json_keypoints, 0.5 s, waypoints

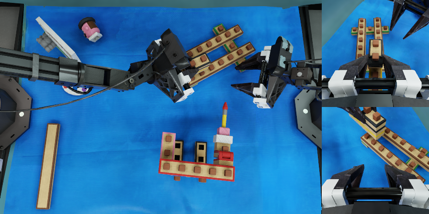R 87 -201 68, 21 77 -60, 96 -27 0, 47. L 106 -71 103, 40 -76 -51, -89 -46 0, 31. Camera -163 15 770, 23 -1 -97, 0 -100 1
{"right": {"points": [61.2, -293.4, 140.0, 54.4, -191.6, 68.5, 119.3, -209.5, 68.5]}, "left": {"points": [58.8, 20.6, 165.1, 83.8, -82.4, 103.4, 128.7, -59.2, 103.6]}}

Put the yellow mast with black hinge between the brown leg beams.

{"right": {"points": [61.1, -293.9, 137.7, 53.8, -192.8, 65.1, 119.2, -210.9, 65.0]}, "left": {"points": [65.1, 21.4, 163.9, 104.4, -75.0, 103.3, 122.1, -65.7, 103.3]}}
